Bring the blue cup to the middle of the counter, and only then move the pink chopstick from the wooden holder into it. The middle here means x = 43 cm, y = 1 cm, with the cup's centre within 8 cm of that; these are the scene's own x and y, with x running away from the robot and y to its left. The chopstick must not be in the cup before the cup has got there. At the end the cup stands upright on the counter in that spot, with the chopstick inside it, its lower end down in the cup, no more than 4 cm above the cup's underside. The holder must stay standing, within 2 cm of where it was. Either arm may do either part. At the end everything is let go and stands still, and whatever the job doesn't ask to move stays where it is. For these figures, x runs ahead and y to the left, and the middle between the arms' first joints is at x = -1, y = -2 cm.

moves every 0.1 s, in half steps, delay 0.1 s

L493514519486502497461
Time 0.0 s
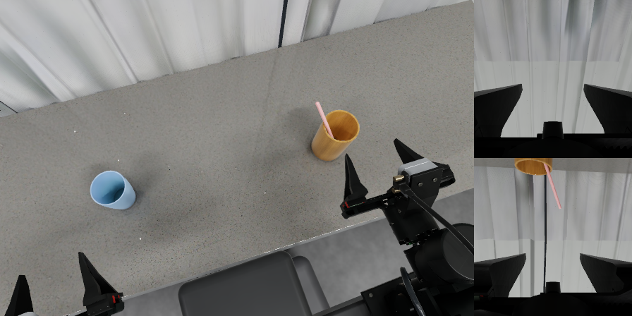C570 R555619296472510595404504471085 L434618252465506593407505464085

L486530540471504491461
L484528552467506491475
L485520554469506492493
L483522554469506492500
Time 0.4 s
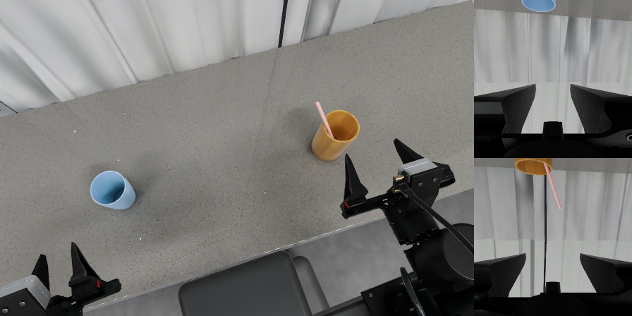C570 R555619296472510595404504471085 L431625258467528590407504465047

L485528554467506491500
L485532554467506491500
L486534552465506490500
L485538550463508490500
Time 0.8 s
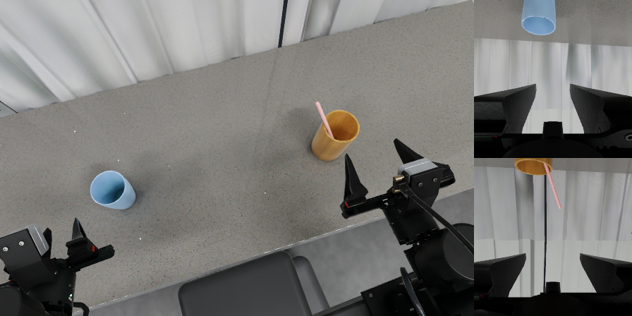C570 R555619296472510595404504471085 L428632268473551582406503466046

L486538552461508489500
L487542549461508489500
L489546545459506488500
L489550543459506488500
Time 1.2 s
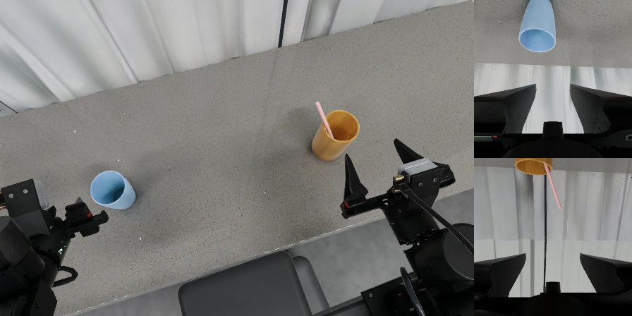C570 R555619296472510595404504471085 L424639279480571567405503469046

L490552541459506488500
L491554533461506489500
L493550523465506490500
L497542514471504491500
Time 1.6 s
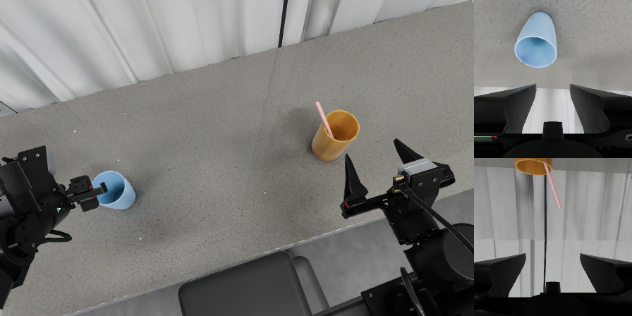C570 R555619296472510595404504471085 L422648287488586549404503471046

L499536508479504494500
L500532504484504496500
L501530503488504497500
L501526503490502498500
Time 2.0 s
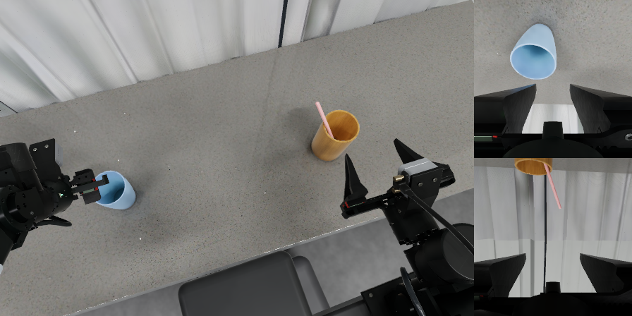C570 R555619296472510595404504471085 L421654289493592538404504472046

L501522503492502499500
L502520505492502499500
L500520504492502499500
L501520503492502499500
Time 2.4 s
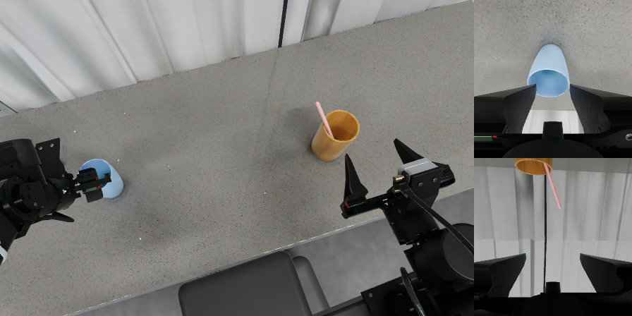C570 R555619296472510595404504471085 L421658290494594534404504473046

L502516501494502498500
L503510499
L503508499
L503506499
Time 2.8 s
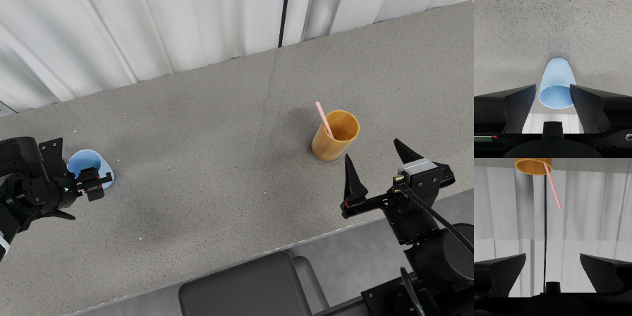C570 R555619296472510595404504471085 L421659290495594532404504473046

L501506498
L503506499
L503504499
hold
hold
